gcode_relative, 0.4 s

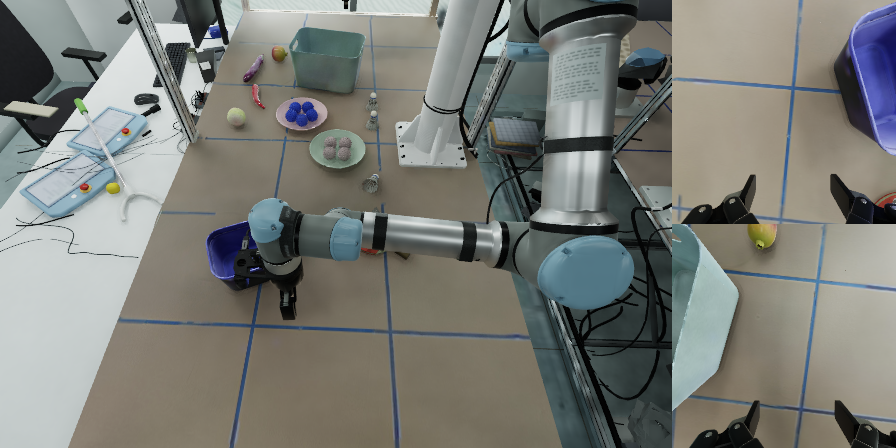R 361 -748 228, -4 0 -100, 11 -99 -1, 88. L 472 793 210, -3 4 -100, 7 -100 -4, 87. Camera 369 1119 988, 0 -58 -82, -100 -2 1

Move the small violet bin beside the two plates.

T2 G91 G1 X58.1 Y-66.7 Z-21.3 A-1.1 B-1.3 C10.3 S87.6
